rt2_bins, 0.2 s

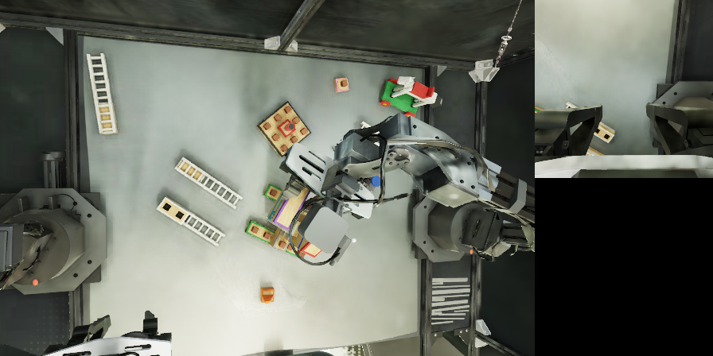R 88 26 214, -42 27 -87, -52 -85 -1, 31. L -98 296 195, -5 -1 -100, -1 100 0, 49. Camera 144 198 711, -3 -24 -97, 1 -97 24

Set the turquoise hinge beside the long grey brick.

0 130 122 96 127 126 136 255 128 128 128 128 128 128 21
